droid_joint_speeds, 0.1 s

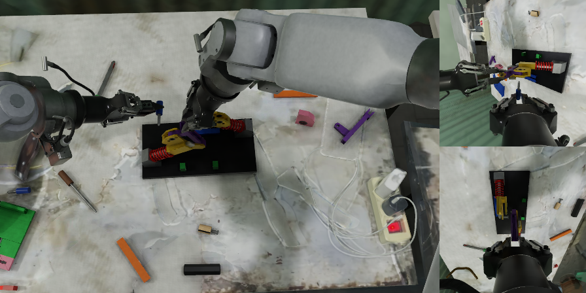R joints 55 72 -105 89 -99 21 36, 482 46 158, -2 41 -91, -100 -2 1, 18. L joints 136 35 -77 -96 27 -28 -6, 524 99 157, 28 -73 -62, -2 64 -77, 12. Camera 119 -7 996, 35 -2 -94, -5 -100 0

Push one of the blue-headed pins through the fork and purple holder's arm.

[0.00, 0.00, 0.00, 0.00, 0.00, 0.00, 0.00, 1.00, 0.17, 0.17, -0.02, 0.02, -0.13, 0.38, 0.02, 1.00]
